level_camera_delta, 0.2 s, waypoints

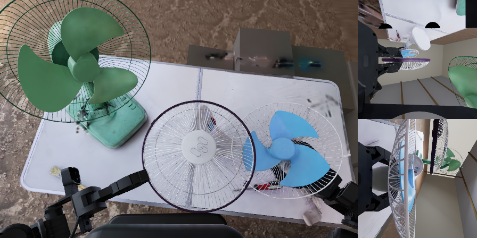R 336 709 185, -67 27 69, 66 -20 72, 85. L -71 622 93, 90 -9 42, -8 -100 -3, 16. Camera 864, 3 92 38, 100 -3 0

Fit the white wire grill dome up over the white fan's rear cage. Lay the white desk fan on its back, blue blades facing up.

R467522503501498507460 L527496507500502501484
